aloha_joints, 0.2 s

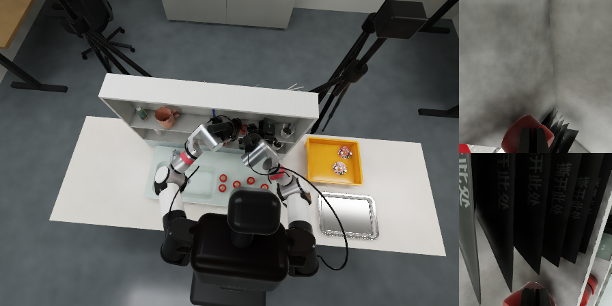R joints -77 -22 26 -101 -15 97 47, 522 -33 358, 70 6 -72, -72 -2 -70, 0. L joints -75 43 -26 -91 58 67 -22, 542 33 361, 61 -39 -69, 68 -18 71, 0. Camera 66 49 1331, 32 2 -95, 8 -100 1
[-1.304, 0.751, -0.457, -1.590, 1.012, 1.176, -0.389, 0.00, -1.344, -0.386, 0.448, -1.757, -0.265, 1.695, 0.822, 0.00]

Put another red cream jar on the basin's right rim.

[-1.305, 0.749, -0.452, -1.595, 1.022, 1.173, -0.387, 0.00, -1.351, -0.398, 0.457, -1.765, -0.287, 1.685, 0.828, 0.00]
